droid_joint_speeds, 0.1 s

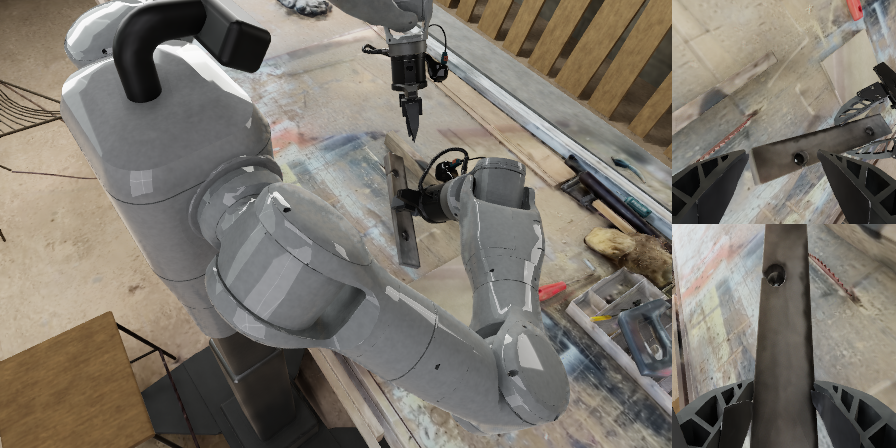R joints -47 -47 30 -97 64 59 25, 368 -18 98, -6 65 -75, 73 -49 -48, 43. L joints -16 -64 46 -62 -101 53 -48, 478 98 170, -19 -47 -86, -58 -66 48, 54. Camera -105 -416 840, 36 49 -79, 81 -59 1

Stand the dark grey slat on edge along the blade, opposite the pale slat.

[-0.72, 0.08, 0.68, -0.40, 1.26, -0.05, -1.49, 1.00, -0.28, 0.06, 0.39, -0.44, -1.07, -0.15, 0.65, 0.30]
